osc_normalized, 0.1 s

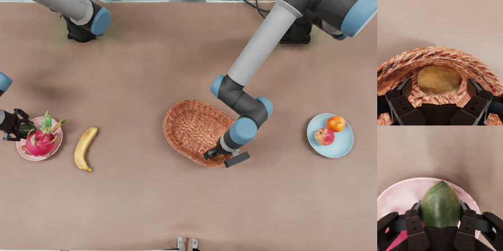R 551 -683 42, 3 16 -99, -99 14 0, 50. L 635 139 55, 8 -20 -98, 41 -89 21, 85. Camera 824 33 1084, -29 -1 -96, -3 100 -1

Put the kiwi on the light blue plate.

[0.000, 0.000, 0.000, 0.000, 0.000, 0.000, 0.74, 0.000, 0.000, 0.000, 0.000, 0.000, 0.000, -0.99]
